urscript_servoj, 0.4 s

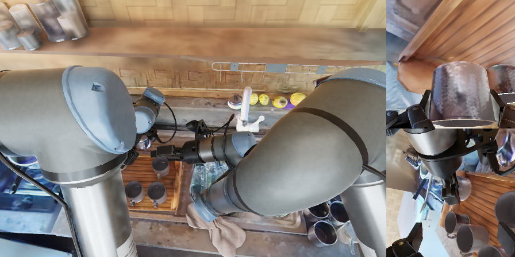R joints -43 -133 -120 39 124 49, 423 187 184, 5 89 -46, 31 -45 -84, 87. L joints -83 -123 -109 -67 125 44, 442 377 89, -48 52 -71, -73 -68 0, 67. Camera 70 1 870, 57 10 -82, 11 -99 -5
servoj([-0.7426, -2.3164, -2.0889, 0.6814, 2.1680, 0.8563]) # right
rq_move(1) # right
servoj([-1.4467, -2.1525, -1.9073, -1.1729, 2.1862, 0.7677]) # left
rq_move(59) # left

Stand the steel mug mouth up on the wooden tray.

servoj([-0.7441, -2.3082, -2.1146, 0.7000, 2.1716, 0.8537]) # right
rq_move(0) # right
servoj([-1.4460, -2.2065, -1.9175, -1.1033, 2.1840, 0.7745]) # left
rq_move(150) # left
